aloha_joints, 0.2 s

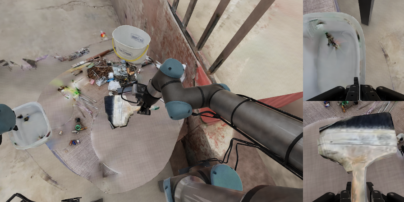R joints 89 -96 134 -131 -73 99, 383 -93 110, 6 30 -95, 99 -17 1, 30. L joints 95 -93 129 -127 -98 -16, 395 433 116, 5 -13 -99, -36 92 -14, 5. Camera 70 13 760, 46 -23 -86, -25 -96 12
[1.661, -1.630, 2.245, -2.223, -1.706, -0.286, 0.05, 1.552, -1.674, 2.335, -2.285, -1.270, 1.727, 0.34]

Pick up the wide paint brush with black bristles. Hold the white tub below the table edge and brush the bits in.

[1.824, -1.806, 2.490, -2.294, -1.705, -0.300, 0.00, 1.552, -1.674, 2.335, -2.285, -1.270, 1.727, 0.00]
